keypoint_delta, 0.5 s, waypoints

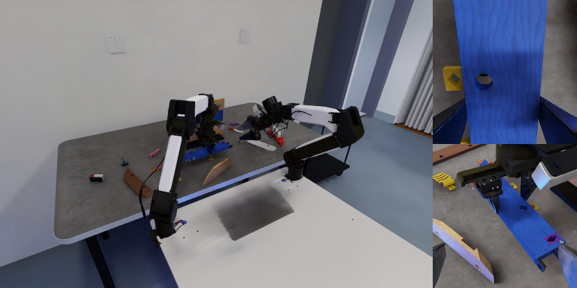R 109 496 968, -87 49 2, 2 0 100, 87. L -46 591 985, 0 100 -3, 49 -2 -87, 54. Camera 666, 0 49 87, 100 0 0

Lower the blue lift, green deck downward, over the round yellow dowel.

R500500500500500496500500505 L500488498482503542523500471
